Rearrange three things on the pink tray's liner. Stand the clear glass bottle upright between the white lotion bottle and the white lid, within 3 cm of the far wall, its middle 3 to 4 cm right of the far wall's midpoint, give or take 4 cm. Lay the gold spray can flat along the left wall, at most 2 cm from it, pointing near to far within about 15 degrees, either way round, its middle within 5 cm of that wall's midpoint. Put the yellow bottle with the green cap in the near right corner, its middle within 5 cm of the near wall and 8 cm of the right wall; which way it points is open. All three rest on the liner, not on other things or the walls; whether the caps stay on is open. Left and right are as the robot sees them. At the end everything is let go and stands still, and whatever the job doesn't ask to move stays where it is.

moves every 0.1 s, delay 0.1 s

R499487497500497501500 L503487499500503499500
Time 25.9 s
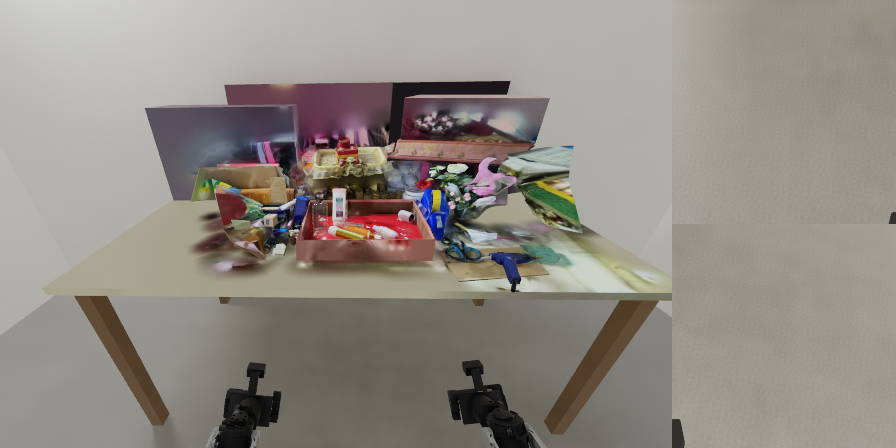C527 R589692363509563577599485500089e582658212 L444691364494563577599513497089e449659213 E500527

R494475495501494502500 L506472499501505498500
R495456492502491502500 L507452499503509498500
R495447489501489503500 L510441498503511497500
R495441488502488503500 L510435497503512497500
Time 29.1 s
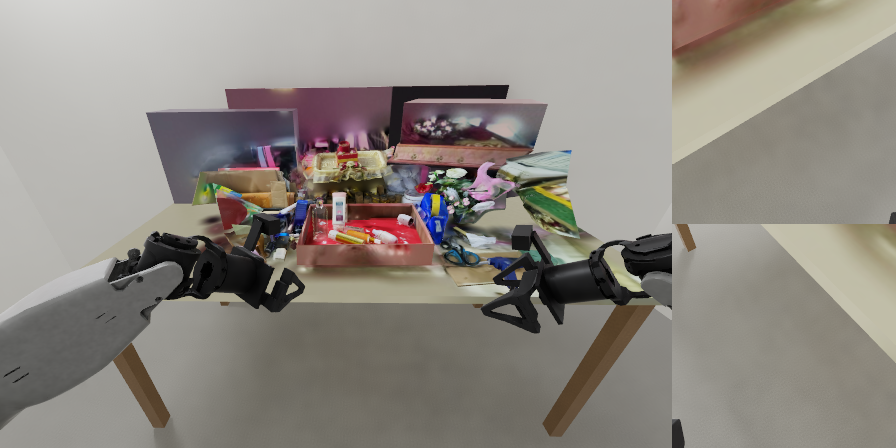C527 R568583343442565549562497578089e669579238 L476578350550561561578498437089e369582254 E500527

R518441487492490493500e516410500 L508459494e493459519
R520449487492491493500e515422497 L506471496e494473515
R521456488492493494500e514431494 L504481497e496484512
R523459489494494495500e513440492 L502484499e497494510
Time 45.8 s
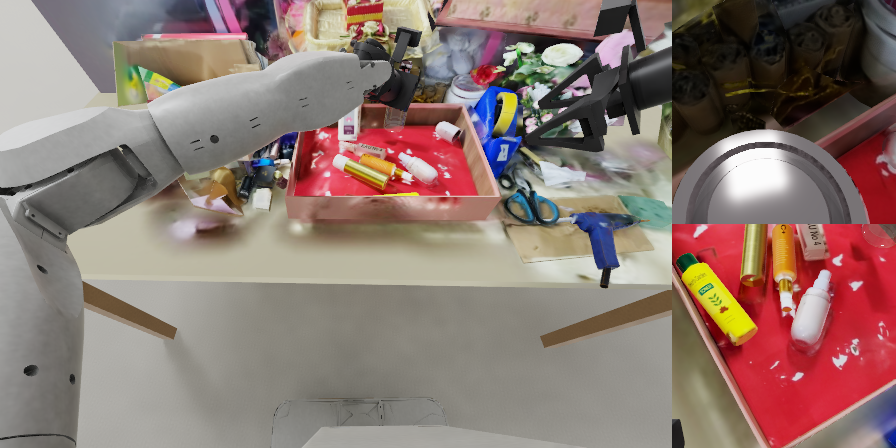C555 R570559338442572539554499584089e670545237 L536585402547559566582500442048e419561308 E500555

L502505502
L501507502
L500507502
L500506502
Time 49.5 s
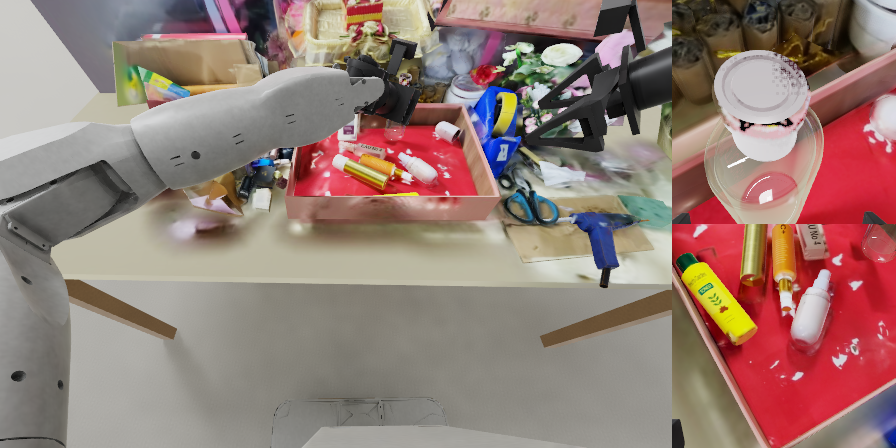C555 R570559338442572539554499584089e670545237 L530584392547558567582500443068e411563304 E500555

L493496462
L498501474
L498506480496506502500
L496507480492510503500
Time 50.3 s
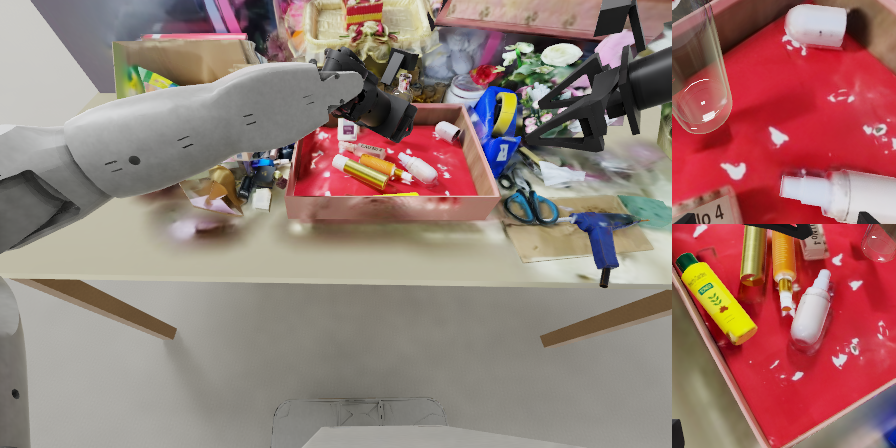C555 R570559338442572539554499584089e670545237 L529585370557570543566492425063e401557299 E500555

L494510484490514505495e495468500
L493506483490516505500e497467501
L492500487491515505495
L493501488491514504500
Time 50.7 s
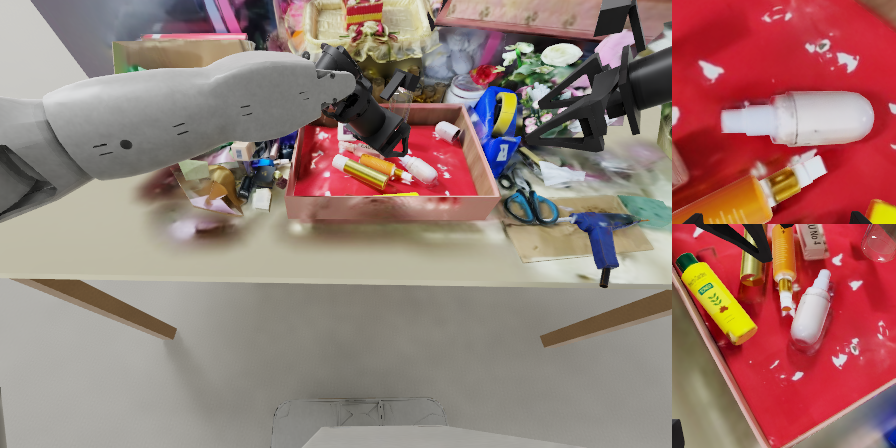C555 R570559338442572539554499584089e670545237 L527590361559579517548483414057e400548299 E500555

L495507485490514504495
L495512482489514505500e508475505
L496510482490515505495e512473506
L498501487493514504500
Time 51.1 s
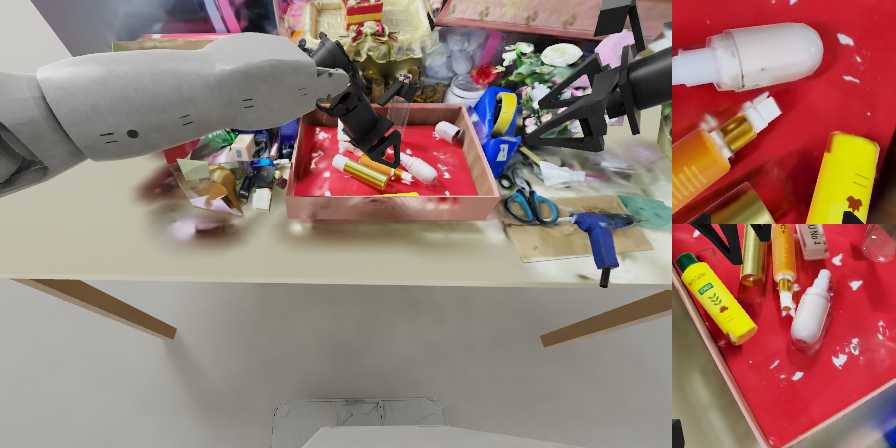C555 R570559338442572539554499584089e670545237 L524596353555583490531469410051e402541301 E500555

L500496494496508502500
L500501494496507502500
L498505491495508503500
L497509493496507503500
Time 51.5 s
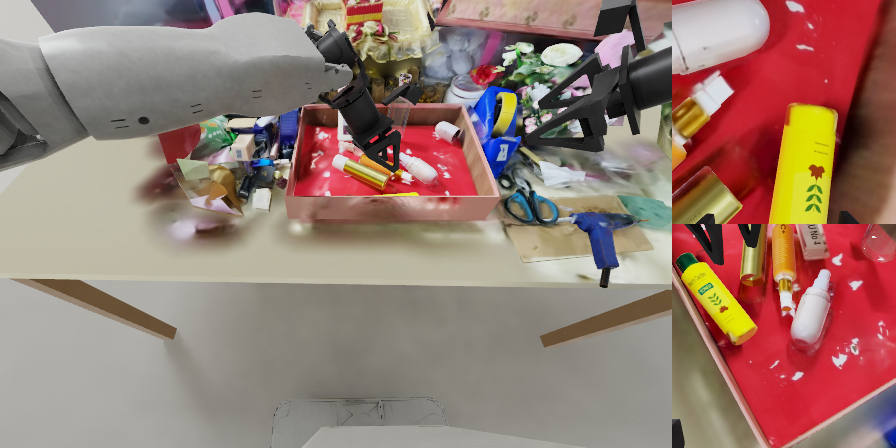C555 R570559338442572539554499584089e670545237 L523594350551583478520464409049e406535302 E500555

L501504493496506502500e507503504
L501501496498504501500e504506503
L500502496497504501495
L498506493496505501495
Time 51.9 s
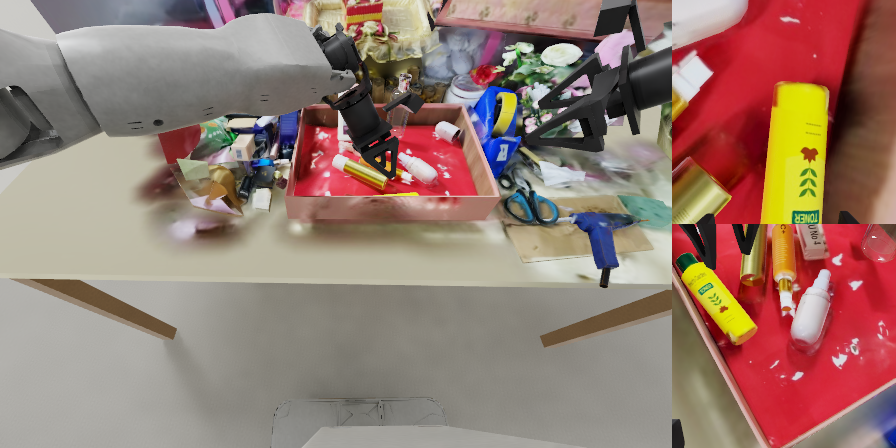C555 R570559338442572539554499584089e670545237 L523594347548582470514459410047e408535304 E500555

L498507494497505502500
L500503497498503501500e503508502
Le501509502
hold
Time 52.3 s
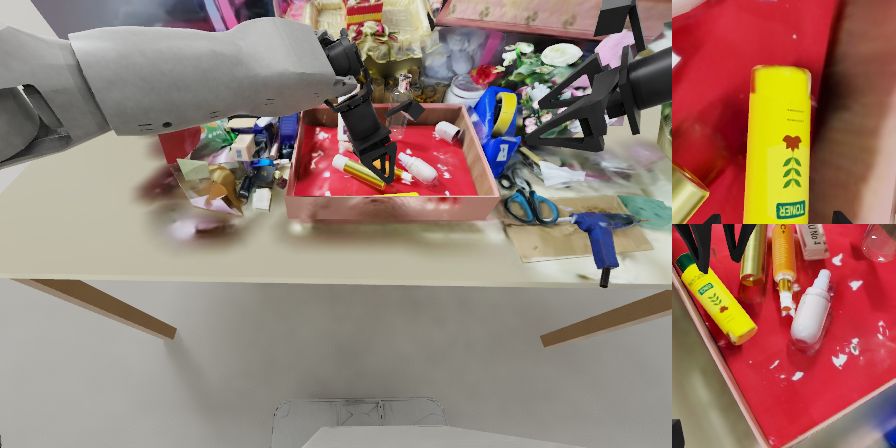C555 R570559338442572539554499584089e670545237 L523596346545583466510458410044e409535304 E500555

L499506498
L499504499
hold
hold
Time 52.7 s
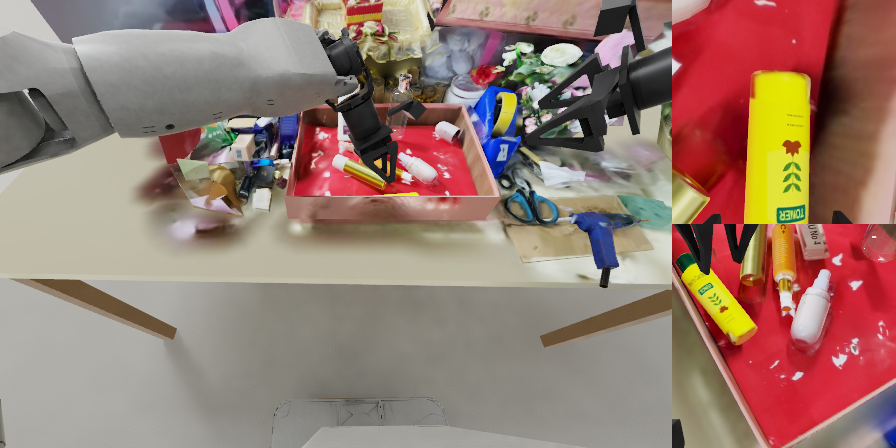C555 R570559338442572539554499584089e670545237 L523596346545583466510457410044e409537305 E500555

hold
L504512495
L508522490
L506526488
L503523487
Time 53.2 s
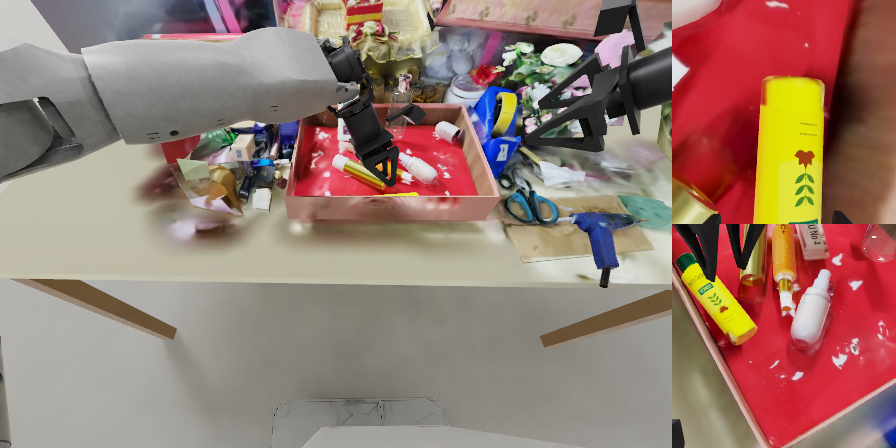C555 R570559338442572539554499584089e670545237 L524602345545583467511458410044e409539305 E500555

L501515492
L501510494
L501507496
L501507496
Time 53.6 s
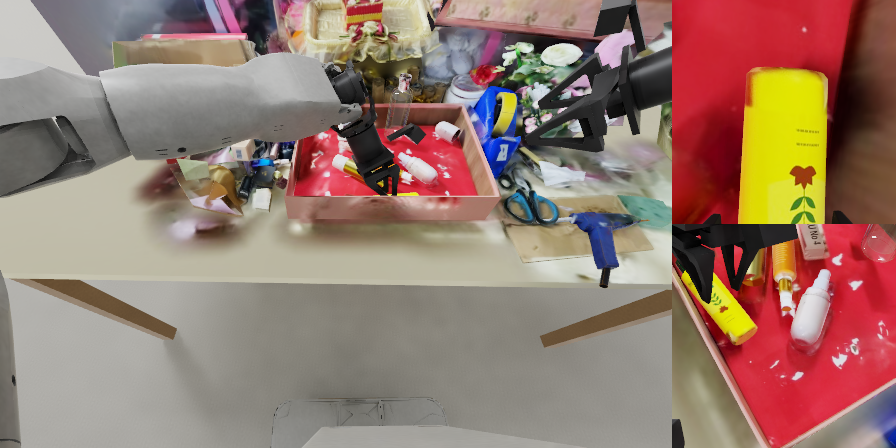C555 R570559338442572539554499584089e670545237 L525606342544583466511457410044e409543305 E500555

L501505497500501500473
L501503498500501500473
L501501500501500500484e500506500
L500501500501500500485e499506499
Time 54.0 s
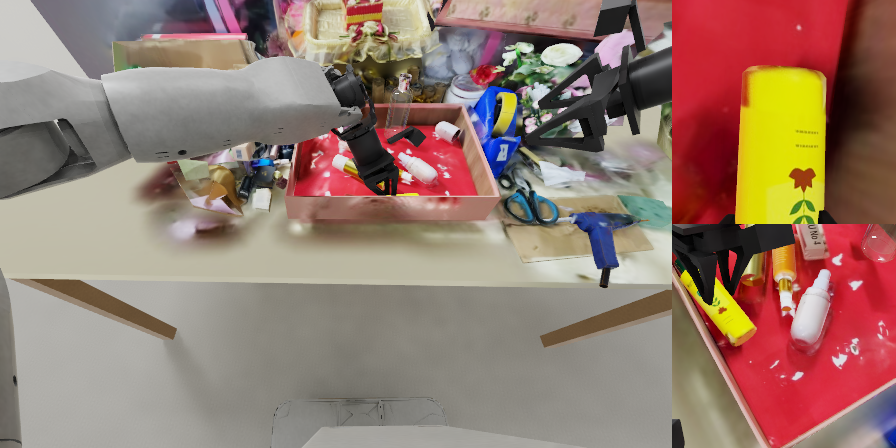C555 R570559338442572539554499584089e670545237 L525607341545582465511456411031e409544305 E500555

L499504500500500500486
L499502499500500500487
L500501500500500500488
hold
L499494503
L499487506
L501477510
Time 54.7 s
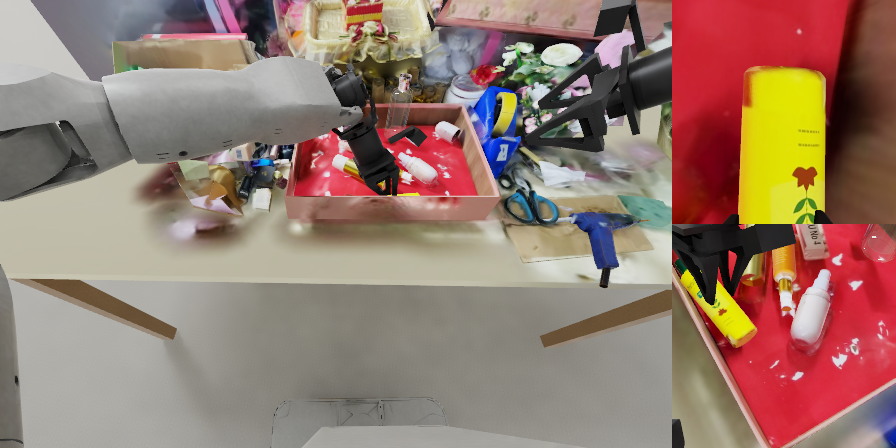C555 R570559338442572539554499584089e670545237 L525607342544583466510457410030e410542305 E500555

L503466515
L518474510501503500500
L533485502501506500500
L537496496501507500500
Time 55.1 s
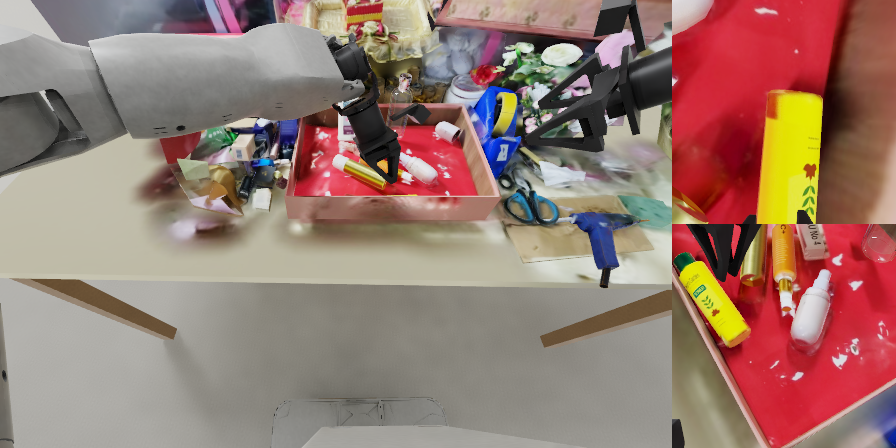C555 R570559338442572538554499584089e670545237 L529596347544583465509457410016e413536306 E500555

L500500500500500500500
L500500500500500500500
L497499505
L503499504
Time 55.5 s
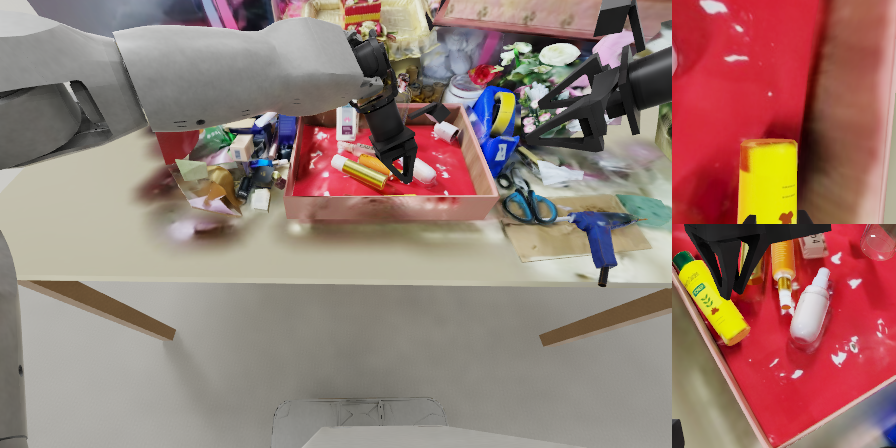C555 R570559338442572539554499584089e670545237 L531596347543583464508457410016e417535308 E500555

L505500497
L503500498
hold
hold
